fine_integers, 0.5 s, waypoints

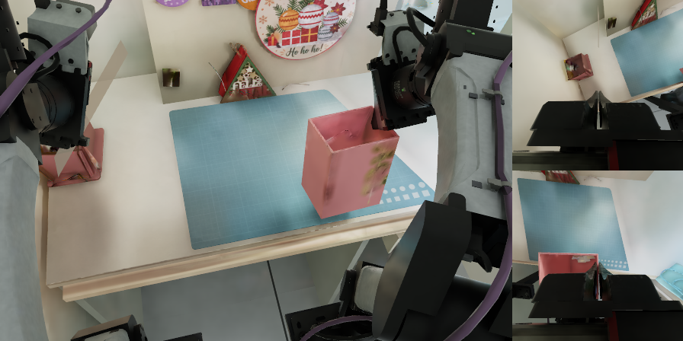R 255 -256 175, 58 10 -81, 10 -99 -5, 3. L 278 170 251, 71 -17 -68, -34 -93 -13, 2. Camera -120 28 706, 52 -13 -85, -21 -98 2
25505,-25554,17456,-29075,-1222,-9412,284,27780,16960,25074,28052,-5844,12419,156

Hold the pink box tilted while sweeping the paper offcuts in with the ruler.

29623,-32066,18157,-28050,-2976,-11158,0,26932,20156,24345,30940,-4144,8737,0
